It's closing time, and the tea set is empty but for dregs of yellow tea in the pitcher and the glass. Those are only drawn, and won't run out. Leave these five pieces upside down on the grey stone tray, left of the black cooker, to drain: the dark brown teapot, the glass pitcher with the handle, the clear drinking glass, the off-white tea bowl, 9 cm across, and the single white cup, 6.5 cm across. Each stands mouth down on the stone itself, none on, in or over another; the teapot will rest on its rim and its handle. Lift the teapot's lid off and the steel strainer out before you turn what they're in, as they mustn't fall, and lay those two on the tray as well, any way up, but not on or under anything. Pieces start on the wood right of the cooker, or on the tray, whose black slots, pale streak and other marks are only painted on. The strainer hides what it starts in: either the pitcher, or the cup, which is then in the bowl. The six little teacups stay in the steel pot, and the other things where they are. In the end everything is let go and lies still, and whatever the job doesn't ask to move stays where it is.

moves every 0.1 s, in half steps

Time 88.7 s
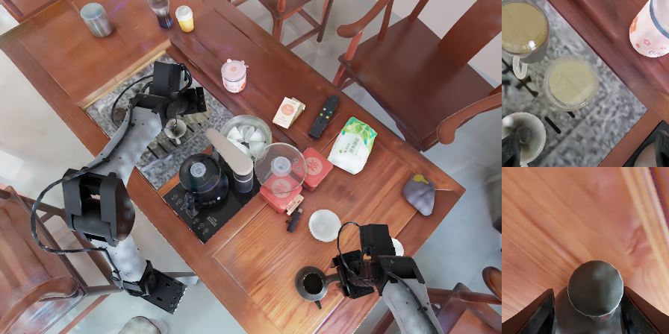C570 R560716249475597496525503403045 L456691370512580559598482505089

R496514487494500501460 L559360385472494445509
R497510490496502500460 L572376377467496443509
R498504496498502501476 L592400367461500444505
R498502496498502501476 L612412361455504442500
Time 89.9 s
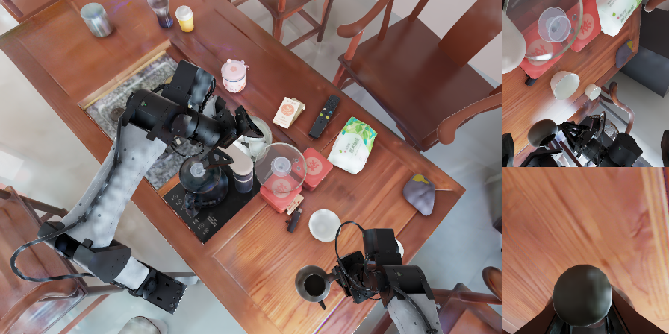C570 R558706251474596507539517410025 L501656314569572497567437538097

R454394597589436504490 L557484427441506480500
R451392607595434502490 L540484451457504486500
R445388615598432500490 L523486470472502489500
R443380618602434498490 L517486480480500492500
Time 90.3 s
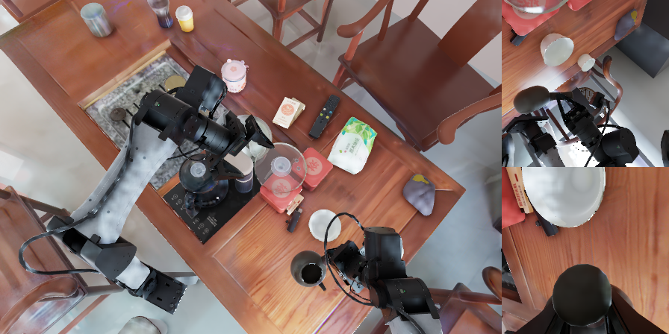C570 R553697261469590530560543432025 L505655308573567484565441548097

R437370619606434496490 L513490487486500494500
R435358620609434495490 L513492489488502495500
R431346617613436493490 L511492490489502496500
R429336614616436491490 L511492490491502496500
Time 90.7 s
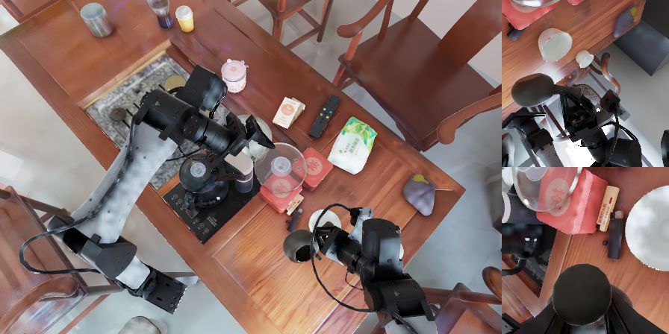C570 R544686276458573553577560479025 L506655307574565482564441550097

R428330610620438489490 L510494493492502497500
R428324606622438488490 L506498495495500498500
R429320600625440487490 L504500498
R428308594630442487490
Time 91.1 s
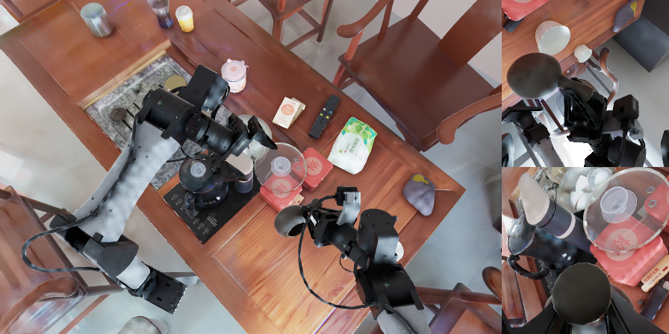C570 R536677287446555564580557519025 L507654306574564480563442551097

R431302581628446487490
R436300568626450488490
R448318548610460492490
R460338531593468494490
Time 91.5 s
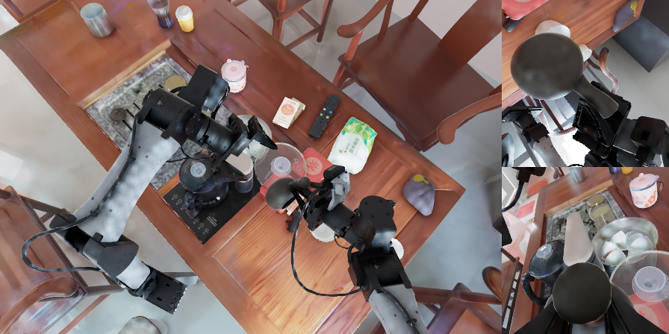C570 R527664299432529567573534559025 L507654306575564480563442552097

R474362515572478497490
R482378509558484500490
R489390505548490503490
R492398506542492504490
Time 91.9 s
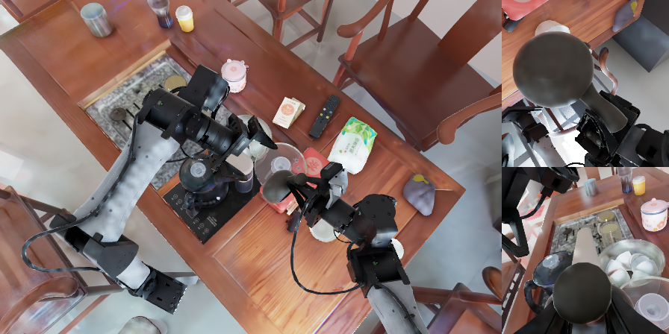C570 R525660299429523566570527566025 L507654306575564480563442552097

R494402505539494503490
R494404505539494503490
R496412506535496503490
R497432504528498502490
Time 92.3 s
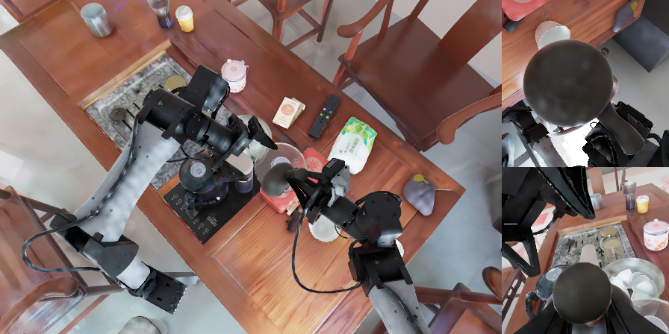C570 R524653301427515566568520571025 L507654307575564480563442552097

R500456500519500502490
R502474499512500501490
R502484499505502502490
R503490496
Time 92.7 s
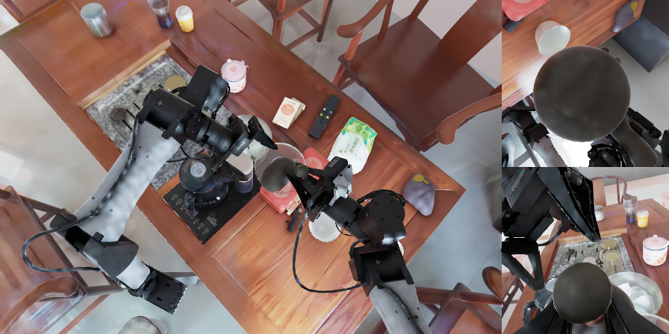C570 R524649301426511567567516572025 L507654307575564480563442552097

R503494496
R503496496
R504496498
hold
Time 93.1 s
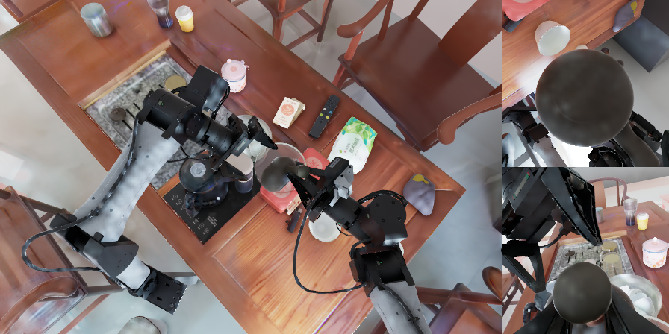C570 R524648301426510567567515572025 L507654307575564480563442552097

hold
R503506501
R500506500
R501506502
R500506500
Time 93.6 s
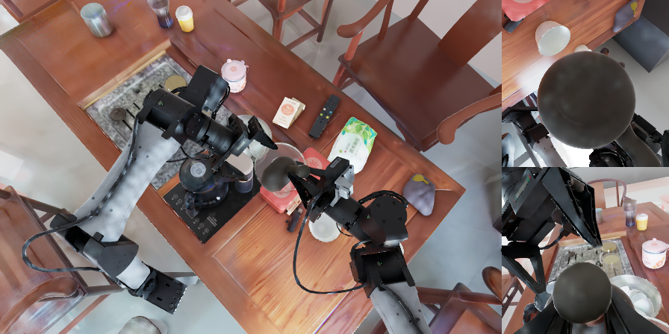C570 R524647301426510567568515572025 L507654307575564480563442552097

R500506500
R500506500
R499506498 L505504497
R499506498 L513510496
R499506498 L531524491
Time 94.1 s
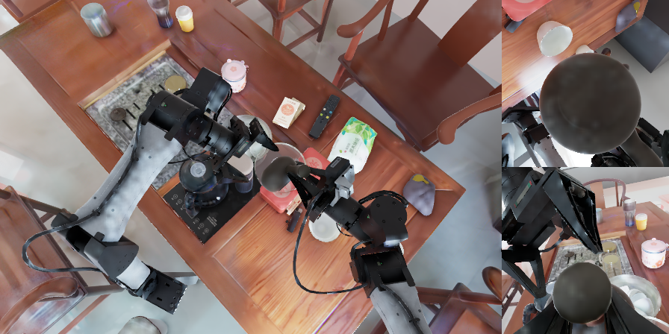C570 R524648301427510567568515572025 L508656306574564479564443552097

R499506498 L547532490504502498500
R500504500 L555536490
L560536495506498495500
L548524503506496495500
